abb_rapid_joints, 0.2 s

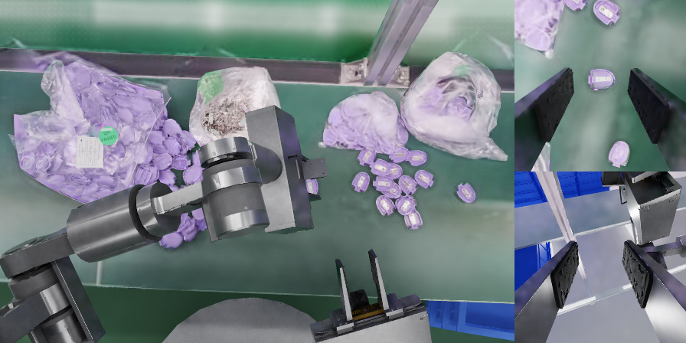R joints 95 -75 -147 -74 42 -69 148, 306 -144 153, 78 26 57, -31 95 -1, 40. L joints -120 -110 153 -86 -23 93 5, 439 -79 59, 8 -37 -93, -98 -21 0, 46. Camera 263 -8 1041, 19 1 -98, 5 -100 0
T_ROB_R: MoveAbsJ [94.6,-75.0,-147.3,-73.6,42.4,-68.8,147.6], vmax, fine, tool0;
T_ROB_R: g_MoveTo 39.6;
T_ROB_L: MoveAbsJ [-120.1,-109.6,153.3,-85.9,-22.5,93.2,5.1], vmax, fine, tool0;
T_ROB_L: g_MoveTo 46.4;

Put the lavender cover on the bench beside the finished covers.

T_ROB_R: MoveAbsJ [94.6,-75.3,-147.3,-73.4,42.4,-68.7,147.5], vmax, fine, tool0;
T_ROB_L: MoveAbsJ [-121.0,-109.1,152.6,-88.4,-23.3,95.6,4.3], vmax, fine, tool0;
T_ROB_L: g_MoveTo 46.5;
